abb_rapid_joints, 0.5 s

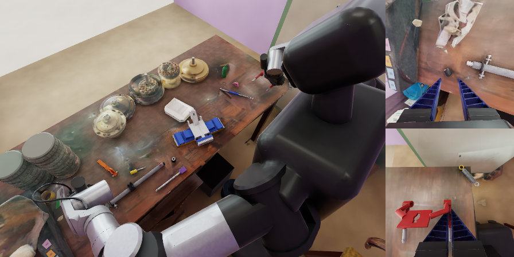R joints -38 -79 63 -83 -54 65 35, 291 -583 36, -2 -53 -85, -100 6 -1, 8. L joints -41 76 -54 -65 73 55 75, 387 567 56, 19 25 -95, 14 -96 -22, 43. Camera 49 386 910, 37 -39 -85, -72 -69 0
T_ROB_R: MoveAbsJ [-37.9,-78.5,62.6,-83.2,-53.9,64.6,34.5], vmax, fine, tool0;
T_ROB_R: g_MoveTo 7.7;
T_ROB_L: MoveAbsJ [-40.8,75.6,-54.3,-65.5,73.3,54.8,75.0], vmax, fine, tool0;
T_ROB_L: g_MoveTo 43.2;

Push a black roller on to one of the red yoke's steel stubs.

T_ROB_R: g_MoveTo 0.0;
T_ROB_L: MoveAbsJ [-35.0,76.1,-47.0,-66.2,74.6,53.4,57.5], vmax, fine, tool0;
T_ROB_L: g_MoveTo 43.3;
